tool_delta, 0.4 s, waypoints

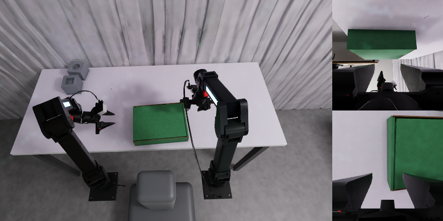R 122 849 494, -19 98 0, -98 -19 -8, 56. L -289 881 462, 87 47 17, -18 -2 98, 50. Camera 1004, -1 87 50, 100 2 0

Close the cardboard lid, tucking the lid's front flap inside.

R500500500500500500499 L510495499503506500501
